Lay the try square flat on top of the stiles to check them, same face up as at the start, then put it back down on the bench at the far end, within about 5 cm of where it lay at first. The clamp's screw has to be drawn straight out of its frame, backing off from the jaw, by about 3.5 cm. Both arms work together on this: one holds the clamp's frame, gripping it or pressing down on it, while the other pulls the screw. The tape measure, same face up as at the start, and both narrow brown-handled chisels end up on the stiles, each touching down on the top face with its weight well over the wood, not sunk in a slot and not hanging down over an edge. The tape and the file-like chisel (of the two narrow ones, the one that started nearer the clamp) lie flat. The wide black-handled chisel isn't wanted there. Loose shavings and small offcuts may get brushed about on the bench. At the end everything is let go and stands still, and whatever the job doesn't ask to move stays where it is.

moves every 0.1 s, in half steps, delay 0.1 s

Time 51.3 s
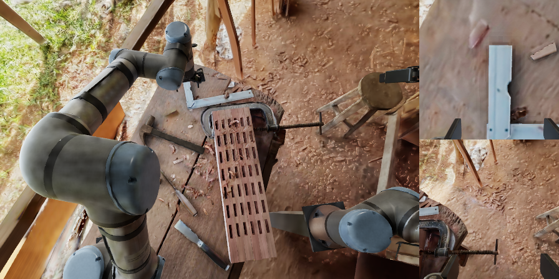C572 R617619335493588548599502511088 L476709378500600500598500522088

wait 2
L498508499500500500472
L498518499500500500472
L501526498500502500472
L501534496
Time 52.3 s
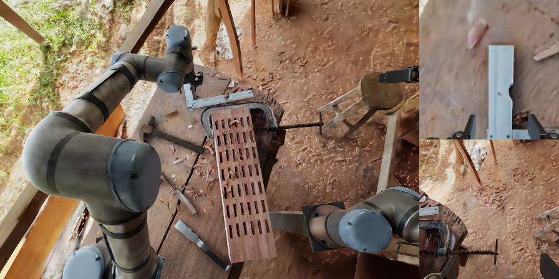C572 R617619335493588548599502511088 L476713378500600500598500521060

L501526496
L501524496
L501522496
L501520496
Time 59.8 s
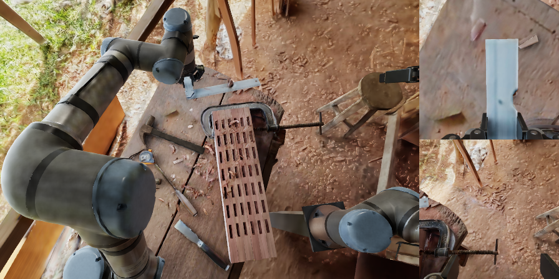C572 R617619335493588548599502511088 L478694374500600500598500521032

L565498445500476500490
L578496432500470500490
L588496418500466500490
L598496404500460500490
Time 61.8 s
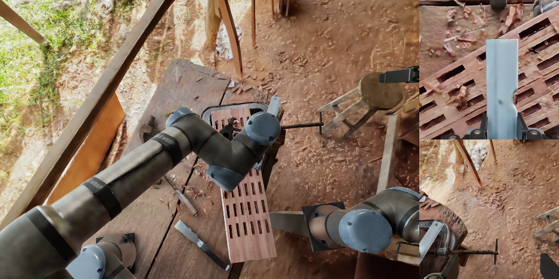C572 R617619335493588548599502511088 L531692294500600500534500594032

L523508340500448500490
L516508351500452500490
L511508362500454500490
L505508373500458500490
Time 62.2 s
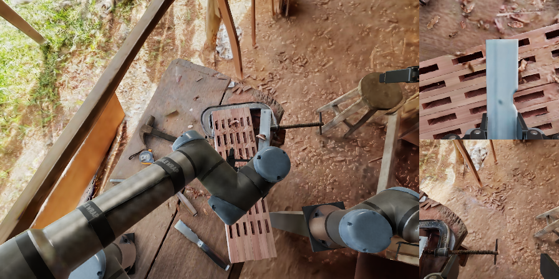C572 R617619335493588548599502511088 L534693275500600500512500599032

L502508387500462500490
L498506402500468500490
L497506418500472500490
L496506437500478500490
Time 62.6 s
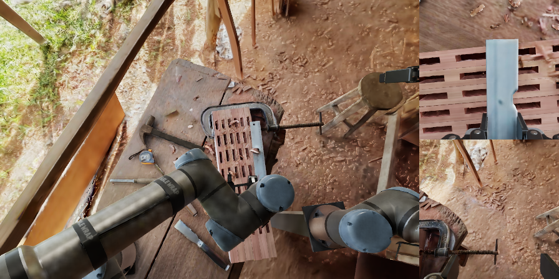C572 R617619335493588548599502511088 L534694261500600500496500600032

L498504454500484500490
L498504470500490500490
L498502483
L498502491
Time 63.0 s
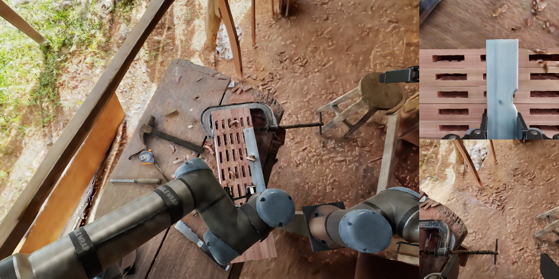C572 R617619335493588548599502511088 L534694254500600500488500599032

L499502496
hold
hold
hold
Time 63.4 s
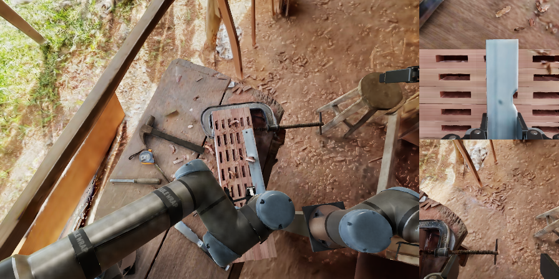C572 R617619335493588548599502511088 L534694254500600500487500599032

L500508500
L498514499
L498518499
L499522498
L499522498
L501520498
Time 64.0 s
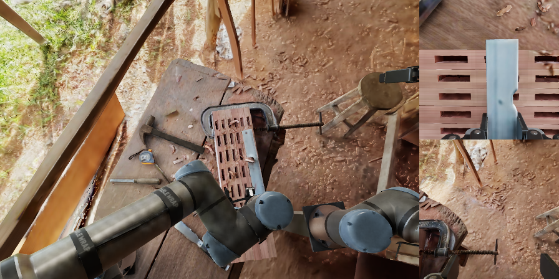C572 R617619335493588548599502511088 L534696253500600500487500599032

L501520498
L500518500
L500516500
L500514500
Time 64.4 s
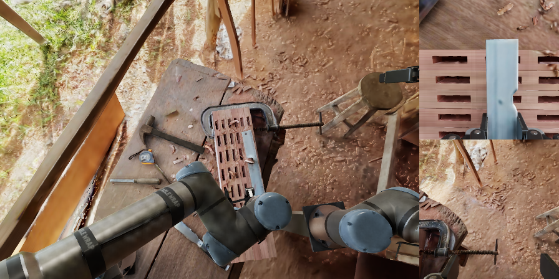C572 R617619335493588548599502511088 L534698253500600500487500599032

L498514499
L498512499
L498512499
L500510500
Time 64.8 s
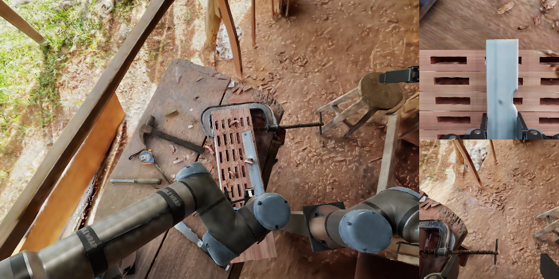C572 R617619335493588548599502511088 L534700253500600500487500599032

L500510500
L500510500
L501510498
L501510498
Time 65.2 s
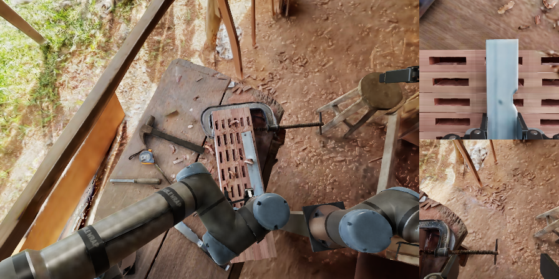C572 R617619335493588548599502511088 L534701253500600500487500599032

L501510498
L500510500
L500510500
L500510500
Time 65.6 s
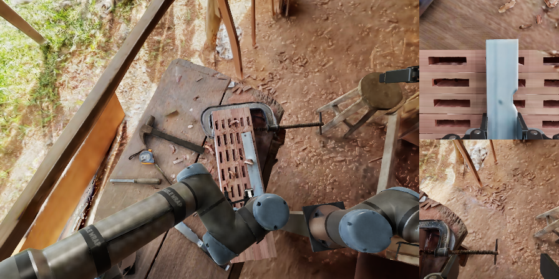C572 R617619335493588548599502511088 L534702253500600500487500599032

L498508499
L498506499
hold
hold
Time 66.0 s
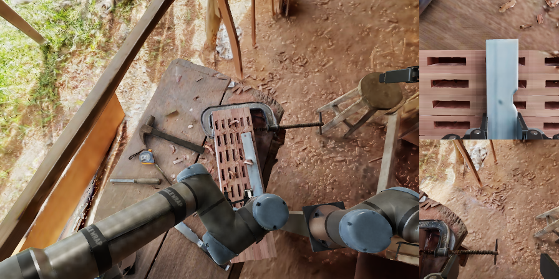C572 R617619335493588548599502511088 L534702253500600500487500599032

hold
L500502500500500500522
L500500500500500500522
L499500502500500500522
L499500502500500500522
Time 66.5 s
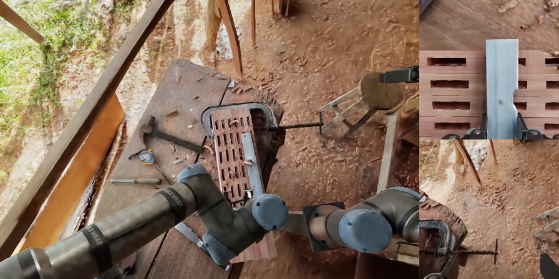C572 R617619335493588548599502511088 L534703253500600500487500599032

L500500500500500500522
L500500500500500500506
hold
hold
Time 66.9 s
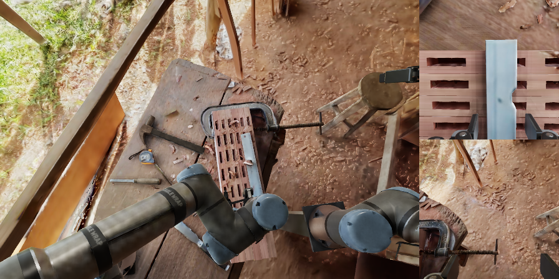C572 R617619335493588548599502511088 L534703253500600500487500599054

hold
hold
hold
hold
hold
L500502500
L500504500
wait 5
L500500500500500500460
L500500500500500500460
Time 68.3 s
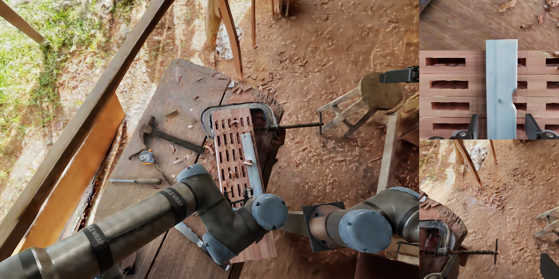C572 R617619335493588548599502511088 L534703253500600500487500599054

L500500500500500500460
hold
L500500500500500500460
L500500500500500500468
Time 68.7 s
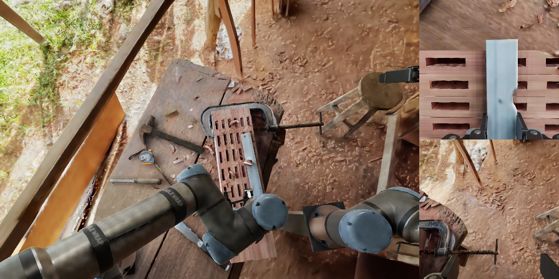C572 R617619335493588548599502511088 L534703253500600500487500599032

L500500500500500500468
L500500500500500500468
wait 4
L500488500
L500476500
L500464500
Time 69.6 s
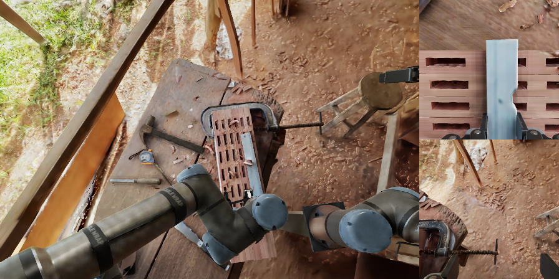C572 R617619335493588548599502511088 L534703253500600500487500599032

L501452502
L503448503
L502458501
L502470501
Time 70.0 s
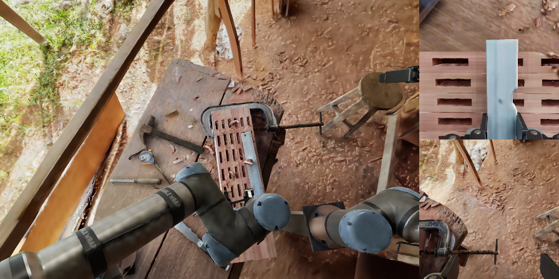C572 R617619335493588548599502511088 L533699253500600500487500599032

L502480501
L502488501
L502492501
L501494502
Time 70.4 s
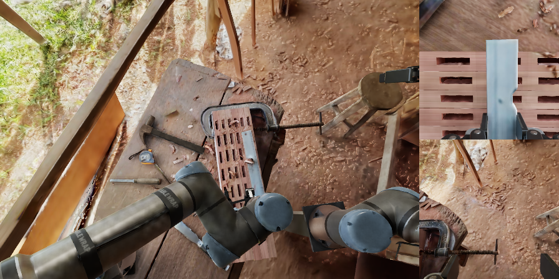C572 R617619335493588548599502511088 L534696253500600500487500599032

L502498501
hold
hold
hold
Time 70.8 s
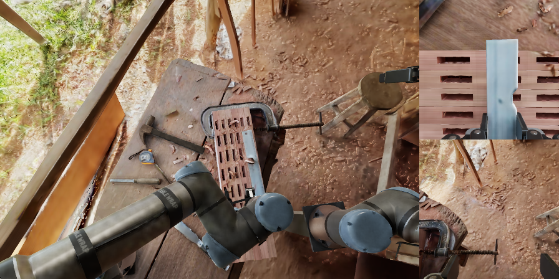C572 R617619335493588548599502511088 L534695253500600500487500599032

L501502502
L502502509500504500490
L501500521500508500490
L503500536499512502490
L503498551499516502490
L503496567499522502490
L503496582500526500490
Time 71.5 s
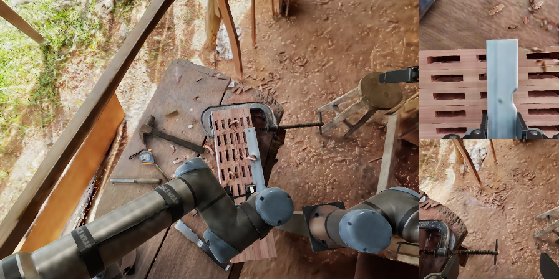C572 R617619335493588548599502511088 L534695256500600500492500600032

L500496598500532500490
L499496610500536500490
L496494623500540500490
L491494634499544502490
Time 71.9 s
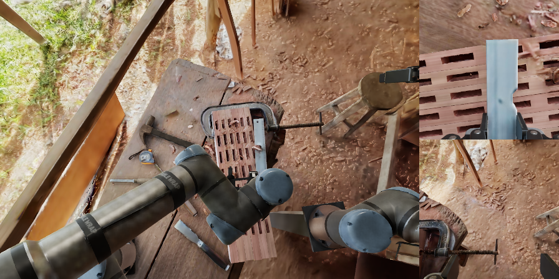C572 R617619335493588548599502511088 L535695267500600501504499600032

L485494645499546502490
L478496656499548502490
L470496664500552500490
L462498672500554500490
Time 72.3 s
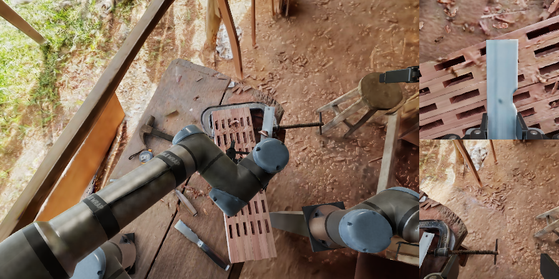C572 R617619335493588548599502511088 L533694284500600500523500597032

L454498676500556500490
L445498680498556499490
L436500682498558501490
L427500683499558502490
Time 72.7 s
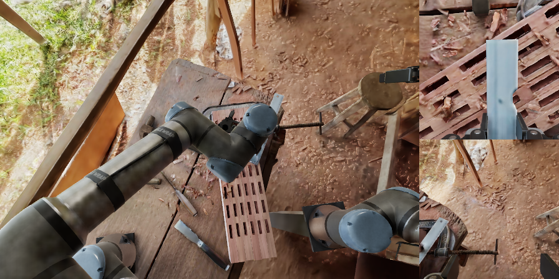C572 R617619335493588548599502511088 L529693305500600500545499590032

L419502683499558502490
L410502681500558500490
L402504677500558500490
L396504671500558500490
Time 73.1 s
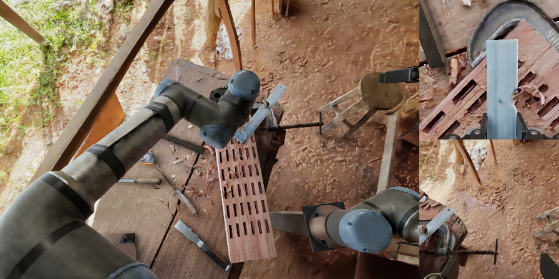C572 R617619335493588548599502511088 L520693327500600500565500576032

L391506665500558500490
L387508658500556500490
L383508649498554499490
L384508638498550501490
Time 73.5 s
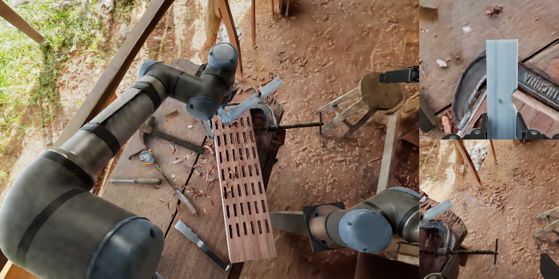C572 R617619335493588548599502511088 L507694347500600501581500558032

L384508628498548501490
L388508617499544502490
L390508607500542500490
L396508594500538500490
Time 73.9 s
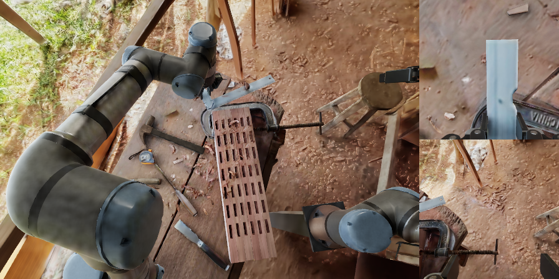C572 R617619335493588548599502511088 L494694363500600500591500541032

L405508582500534500490
L415508570500530500490
L429508557500524500490
L442506544498520499490
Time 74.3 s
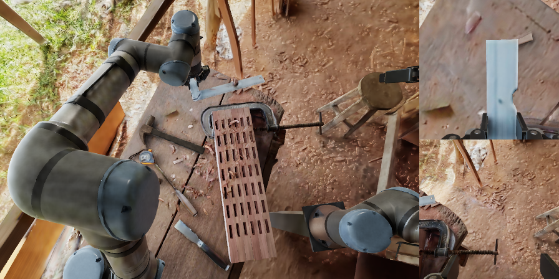C572 R617619335493588548599502511088 L482695374500600500596500527032

L459506530498514499490
L474504520498510499490
L485504510
L492504506
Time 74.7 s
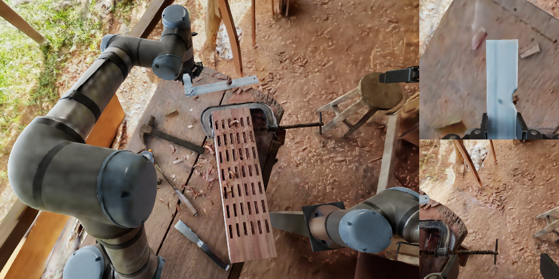C572 R617619335493588548599502511088 L477695378500600500598500520032

L495502503
hold
hold
hold
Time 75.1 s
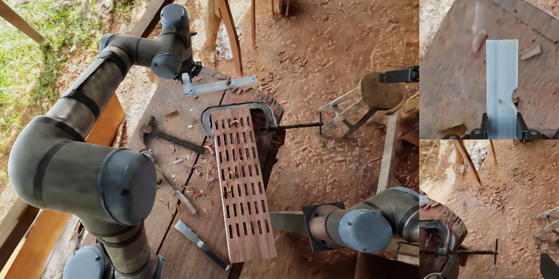C572 R617619335493588548599502511088 L476696379500600500598500519032

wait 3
L501512498
L501524498
L501536498
L501546498
L501548498
